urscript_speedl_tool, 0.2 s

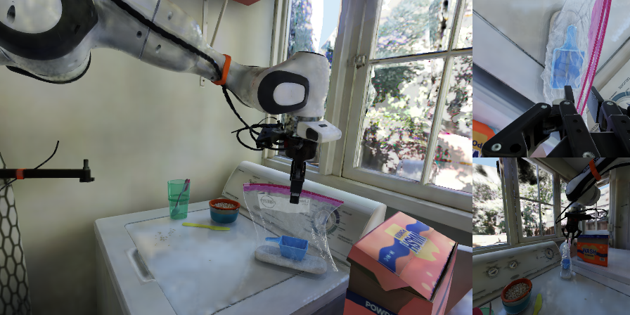R 168 202 635, 4 98 18, 23 -18 95, 18. Camera 414, 1 17 99, 100 -8 0

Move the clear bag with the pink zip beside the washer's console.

speedl(in_tool([-0.001, -0.001, 0.002, -0.01, 0.00, 0.00]), a=5)
rq_move(254)
